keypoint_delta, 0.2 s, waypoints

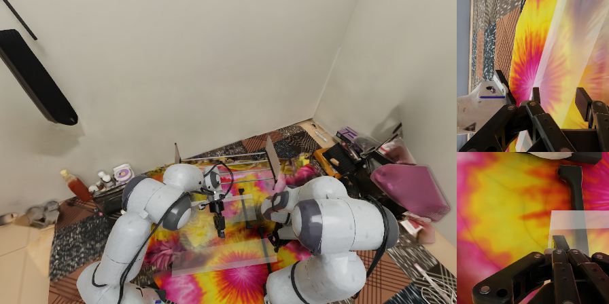R 242 1090 324, -15 86 -50, -98 -20 -6, 1. L -28 1063 382, 18 46 -87, -28 87 41, 45. Camera 1131, 1 75 66, 100 -1 0

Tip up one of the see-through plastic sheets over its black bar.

R501499499494500501503502501 L501498502506496498504495500
